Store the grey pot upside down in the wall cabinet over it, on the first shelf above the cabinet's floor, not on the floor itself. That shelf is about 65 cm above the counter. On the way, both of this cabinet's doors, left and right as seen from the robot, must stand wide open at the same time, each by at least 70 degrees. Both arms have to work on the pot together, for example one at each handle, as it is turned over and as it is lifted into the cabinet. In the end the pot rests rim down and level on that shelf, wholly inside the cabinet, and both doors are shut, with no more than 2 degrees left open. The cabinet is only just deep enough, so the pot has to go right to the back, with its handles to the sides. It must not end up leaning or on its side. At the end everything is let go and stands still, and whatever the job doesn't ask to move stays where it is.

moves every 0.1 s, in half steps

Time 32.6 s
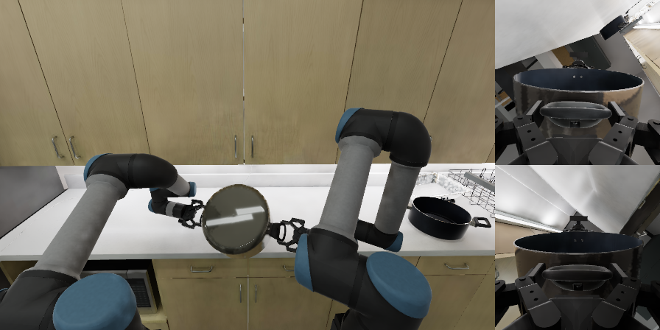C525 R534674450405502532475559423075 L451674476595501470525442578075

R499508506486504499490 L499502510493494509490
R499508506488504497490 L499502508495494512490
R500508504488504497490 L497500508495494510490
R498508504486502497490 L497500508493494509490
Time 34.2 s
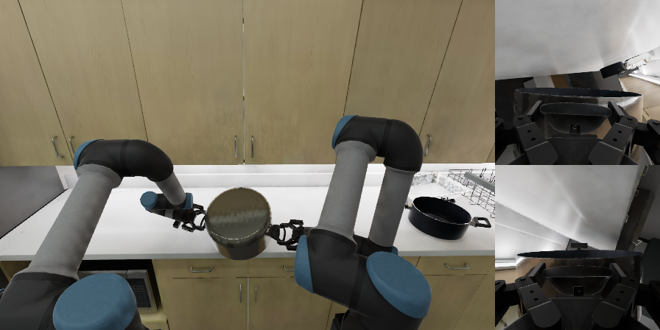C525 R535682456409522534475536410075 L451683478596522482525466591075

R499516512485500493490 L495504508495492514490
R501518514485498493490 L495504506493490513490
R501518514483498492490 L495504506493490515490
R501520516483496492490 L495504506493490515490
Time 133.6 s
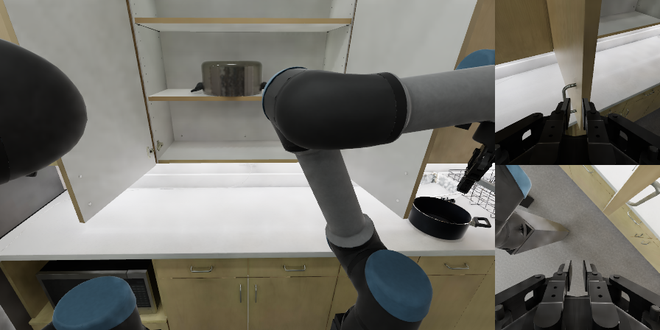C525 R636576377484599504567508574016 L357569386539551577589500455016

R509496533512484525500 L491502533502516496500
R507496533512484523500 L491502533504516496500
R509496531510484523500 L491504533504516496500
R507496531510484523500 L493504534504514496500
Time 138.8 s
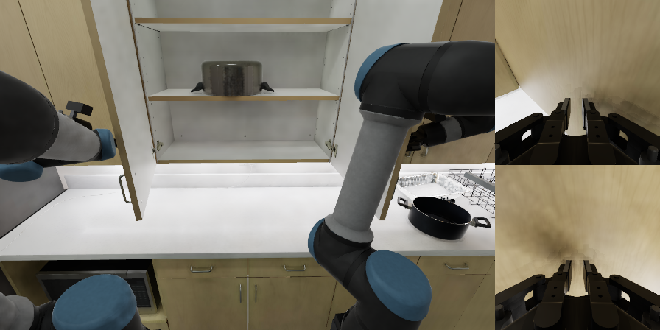C525 R614571435410539519521500598016 L397567432547553571584500445016

R474498524500506498500 L529502519498496502500
R474498524500506498500 L527504518496496502500
R483498515 L519504512
R483498515500504500500 L519504514498498500500
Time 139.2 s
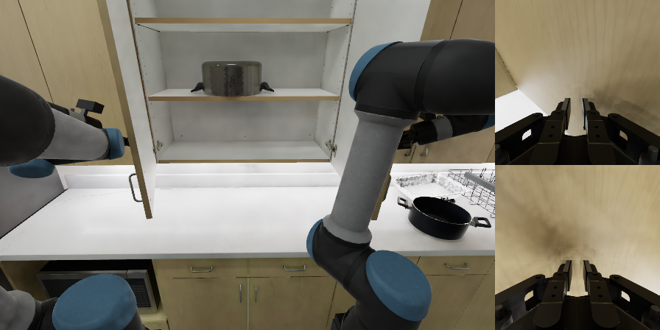C525 R611570439411539522524500597016 L401567435544554571585500447016

R481498516498506500500 L521500516498496500500
R474498524498508498500 L526502522
R474498524500508498500 L526504522496496502500
R474498524500506498500 L526502522
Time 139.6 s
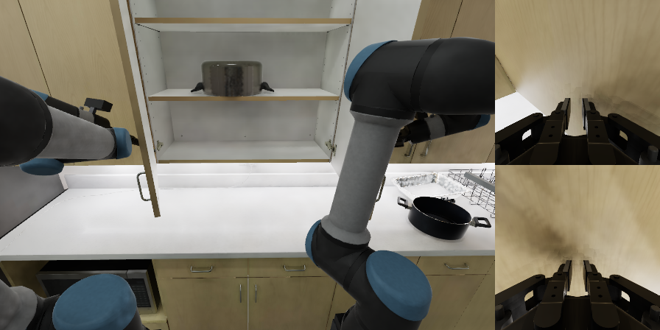C525 R607570443412540526528500596016 L405566439542555572586500449016

R474498524500506498500 L526500522496496502500
R474498524500506498500 L526500522
R474498522500506498500 L526500524496496502500
R483498515 L517500516
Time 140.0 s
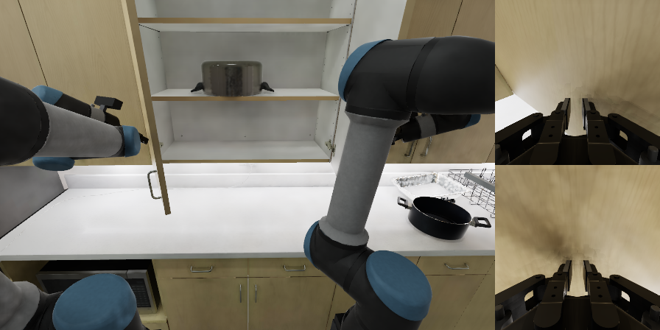C525 R603570447413541529532500595016 L409566443540557572587500451016

R483498515500504498500 L517500517
R481498516500506498500 L518502520498498500500
R474498524500508498500 L524502526
R474498524498506500500 L524502526498496502500
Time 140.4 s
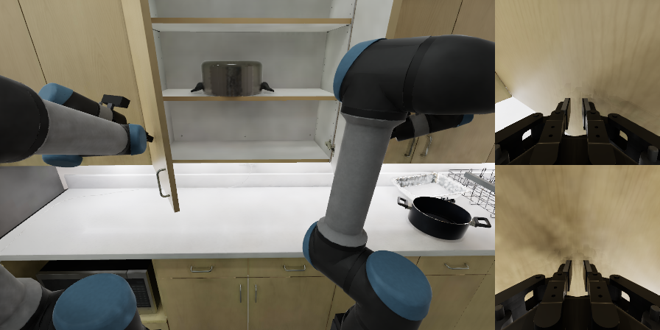C525 R599570450415542532535500594016 L413566446539557572588500452016

R474498524500506500500 L524500526
R474498522500506498500 L524500526496498502500
R474498522500508498500 L524502526496498502500
R474498524498506498500 L524502526
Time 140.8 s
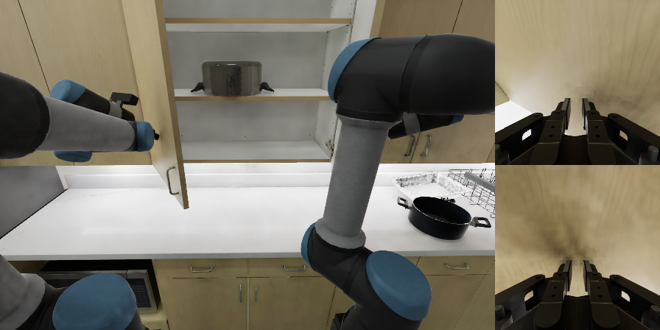C525 R595570455417543535539500592016 L416565450537559572589500454016

R483500515 L517504517
R483500515500504498500 L514504519498498500500
R481498516500506498500 L516504521
R474498524500508498500 L521504530496498502500
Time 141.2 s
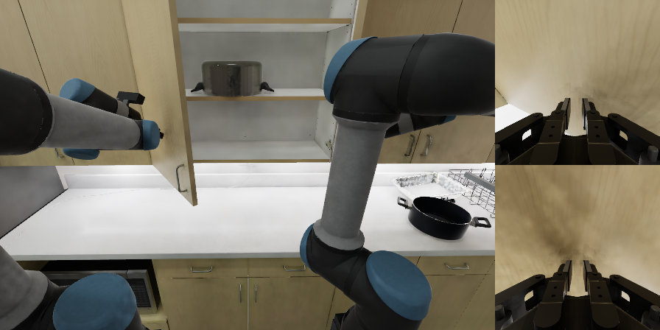C525 R592570458418544538542500591016 L419565454536559572589500455016

R474498522500506498500 L522502528
R474498522500506498500 L521502530496498502500
R474498522500506498500 L524504528
R474498524500508500500 L523504530496498502500
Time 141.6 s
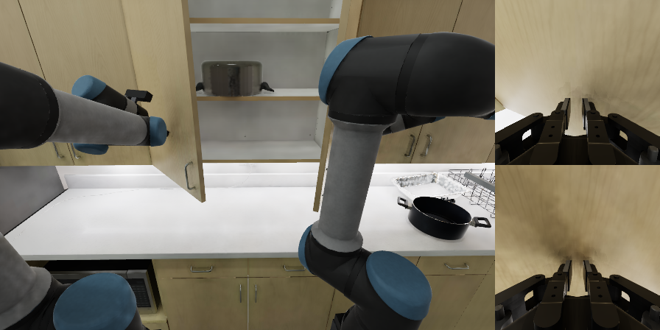C525 R588570462420545541546500589016 L423565459535561571590500456016

R474498522500508500500 L522504528
R483498515 L514504519
R483498515498504498500 L514506519498498500500
R481498516498504498500 L516504521
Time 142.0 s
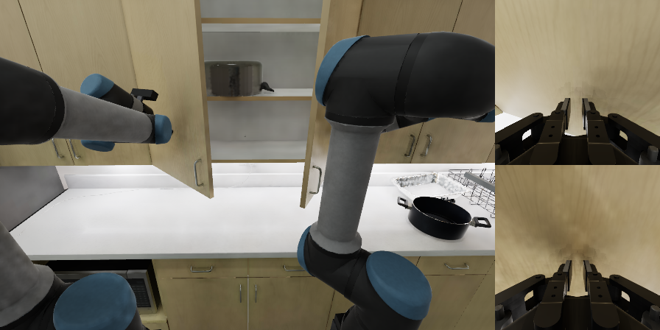C525 R585570466422545544549500587016 L425564463534562571590500457016

R474498522498508498500 L519504530496498502500
R474498522500508498500 L519504530
R474498524500508498500 L519504532
R474498524500506498500 L519504530
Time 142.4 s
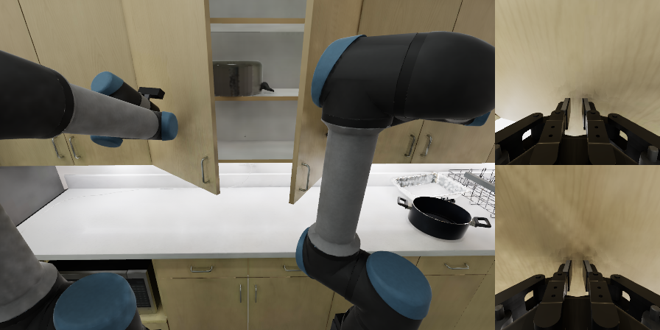C525 R581570470425547547553500585016 L428564468533563571591500457016

R474498522500508500500 L519504530496500500500
R474498522500508500500 L519504530
R483498513 L514504521
R483496515498504498500 L512504521498498502500
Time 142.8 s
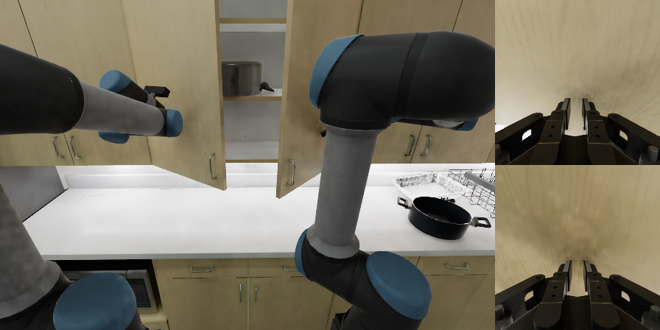C525 R577570474427547550557500582016 L431564472533563570591500458016

R481498516498504498500 L514504523
R474498522498508498500 L517504532
R476500522498508498500 L517506532
R476500522498508498500 L517504532496500502500
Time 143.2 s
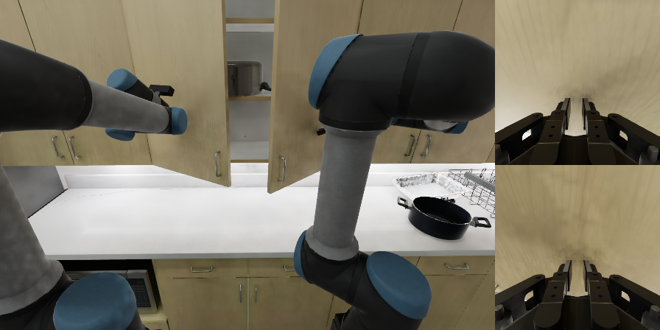C525 R573569478430549553560500580016 L433564477532564570591500458016

R474500522498506498500 L517504532
R474502522498508500500 L517504532
R474502522498508500500 L517506532
R485504515 L512506519
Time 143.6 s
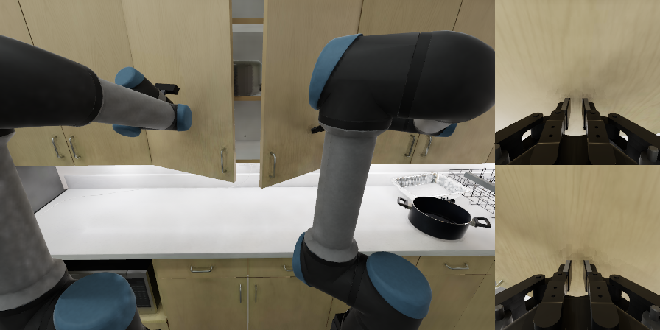C525 R569568482433549556564500577016 L436563482531565569591500459016

R485504515498504500500 L512506521
R483504517498506498500 L512506523496502502500
R476502524498508498500 L515504533
R476502522498508498500 L515504531
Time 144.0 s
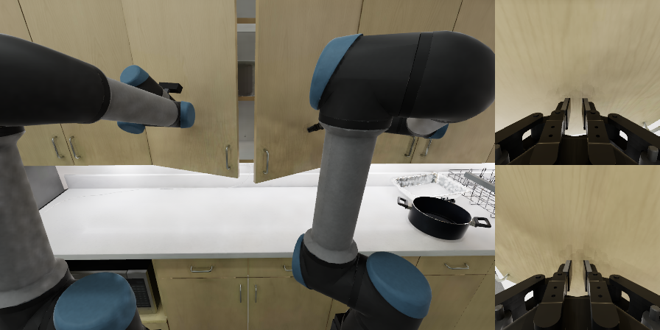C525 R566568485436551558567500574016 L437563487531566568591500458016

R476502524498508500500 L515506531
R476502522498508498500 L515506531
R476502524498508498500 L515506533496502502500
R476502522498508498500 L515506533
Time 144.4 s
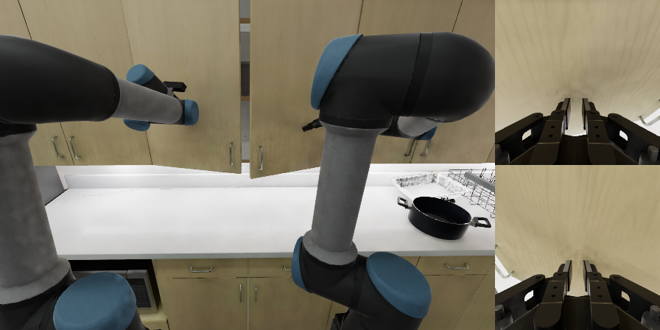C525 R562569489440552561571500571016 L439563492532566568591500458016

R484502517 L512506521
R484500517498506500500 L510508519
R482500519498506498500 L510506523
R476498524496508498500 L513506531
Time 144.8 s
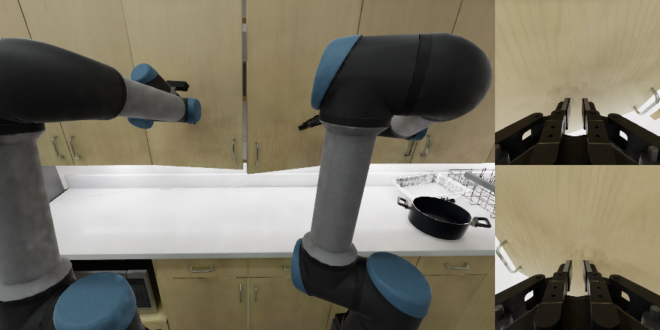C525 R559569493443553562574500568016 L441562496532567567590500457016

R478500524498508498500 L513506531496502502500
R478498526498510498500 L514508529
R478498526498510498500 L513506531
R484498519498506498500 L510508523
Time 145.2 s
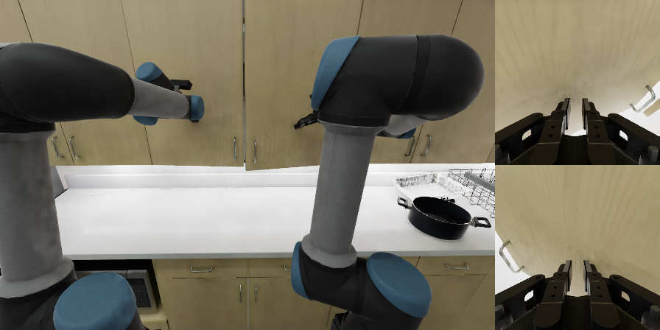C525 R555568497447555565577500563016 L442562502532568566590500457016

R484498519498506500500 L507508515
R482498521498508498500 L503508506
R478498526498510498500 L505508508
R480498526498510498500 L504508498
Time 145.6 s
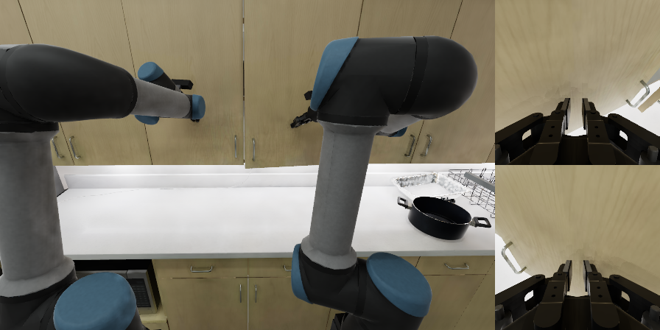C525 R552568501451556567580500559016 L443562503532568566590500457016

R480498526496510498500 L503508490
R482498523496508498500 L503506484
R489498515 L504498480
R495500510 L504492474
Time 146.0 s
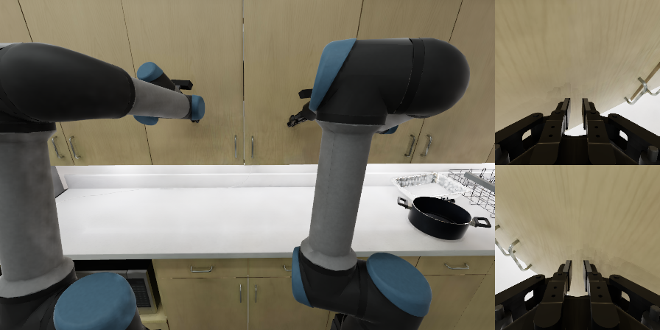C525 R549568504454558568583500556016 L443562500532568566590500457016

R499500508 L503488470
R499500506 L504494478
R498498496 L504490480
R499496486 L504486480
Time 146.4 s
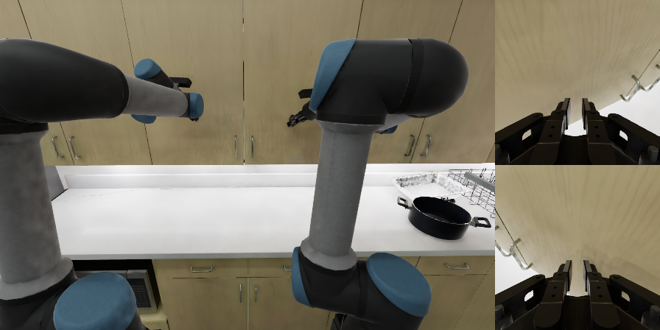C525 R549568504454558568583500556016 L443559497532568566590500457016

R500496480 L504480474
R500494482 L504484478
R500488478 L504486480
R500482476 L503486484
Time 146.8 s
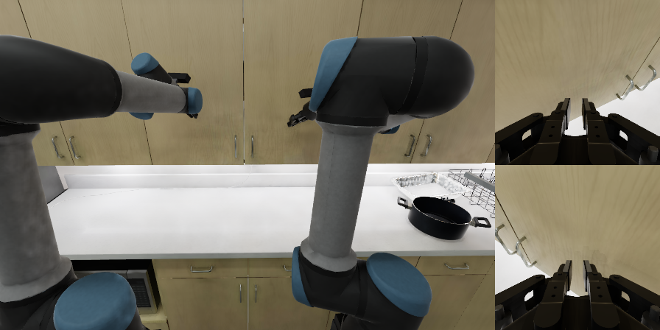C525 R549567501454558568583500556016 L443555493532568566590500457016

R502478472 L504482482
R502478472 L503480484
R502482476 L503482486
R500484482500500500540 L503490492500500500540
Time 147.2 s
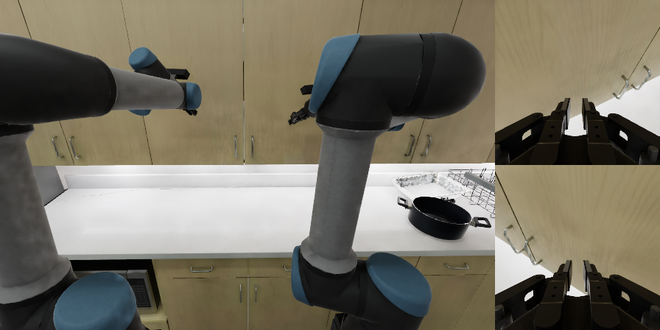C525 R549563497454558568583500556016 L443552491532568566590500457017

R501486488500500500540 L502498496500500500540
R501486488500500500540 L502502498500502500540
R501486490500500500540 L502502498498502500540
R501488492502500500540 L502502498498500500540
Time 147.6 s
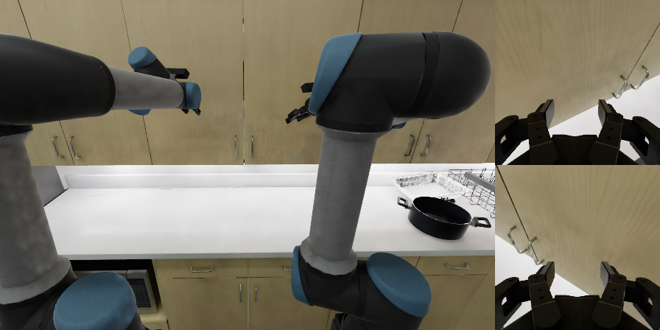C525 R549561495454558567583500556062 L443552490532568566590500456060

R501488492502500500529 L502502500500500500531
R503488492502500500516 L502502500500500500519
R501488492 L500502500500500500507
R503490494
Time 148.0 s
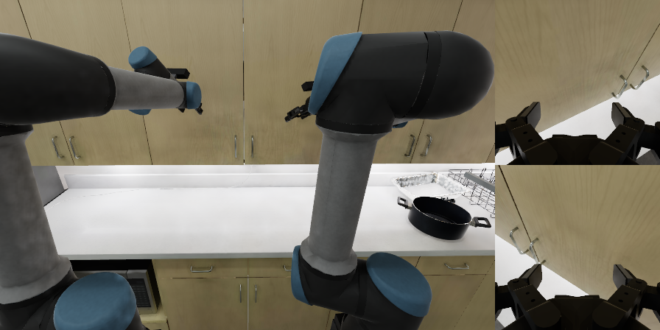C525 R549560494454557568583500556085 L443552490532568566590500456085

R501492494
R500492496
R500492496
R500492496
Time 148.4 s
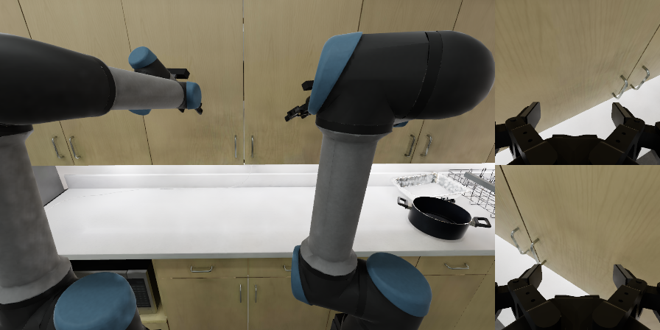C525 R549559493454557568583500556085 L443552491532568566590500456085

R501490494
R501490494
R501490494
R500492496
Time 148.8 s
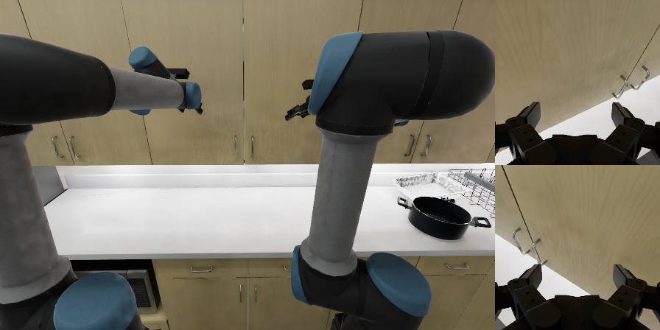C525 R549558493454558568583500556085 L443552491532568566590500456085

R500492496
R502492496
R502490496
R502490496
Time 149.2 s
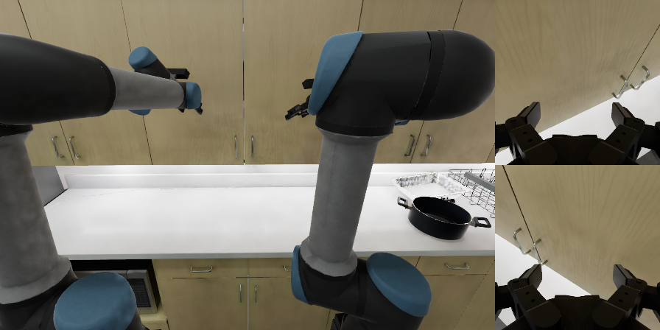C525 R549558492454558568583500556085 L443552491532568566590500456085

R500492498
R500494498
R500494498
R500494498
R500496498
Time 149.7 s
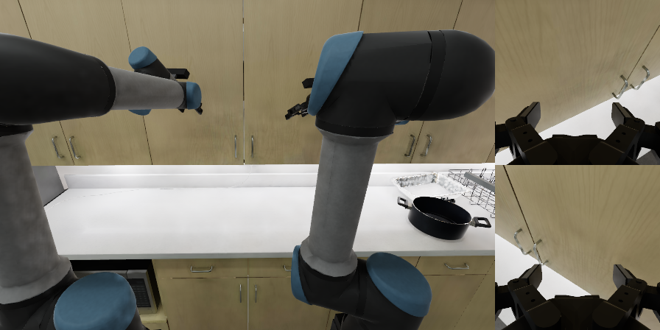C525 R549557492454557568583500556085 L443552491532568566590500456085

hold
hold
hold
hold
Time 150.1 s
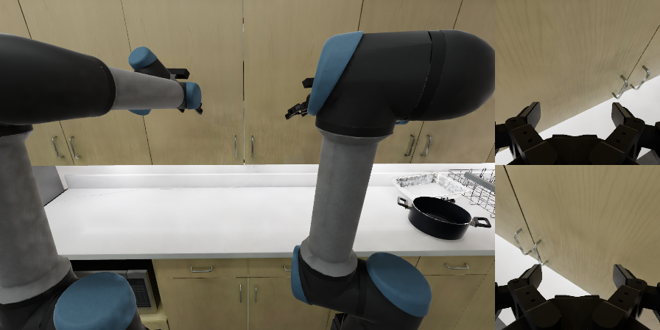C525 R549557492454557568583500556085 L443552491532568566590500456085

hold
hold
hold
hold
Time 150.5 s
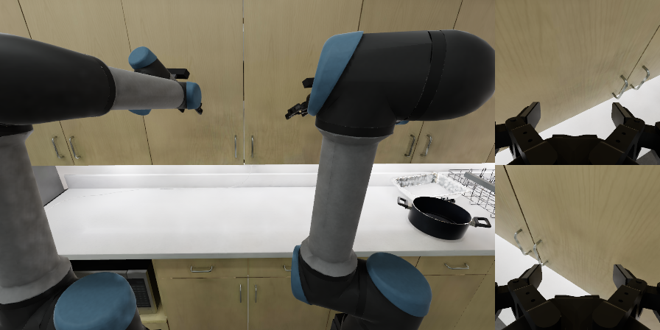C525 R549557492454557568583500556085 L443552491532568566590500456085

hold
hold
hold
hold
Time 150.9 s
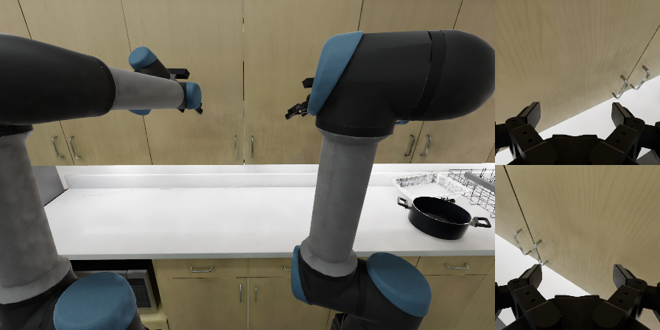C525 R549557492454557568583500556085 L443552491532568566590500456085

done
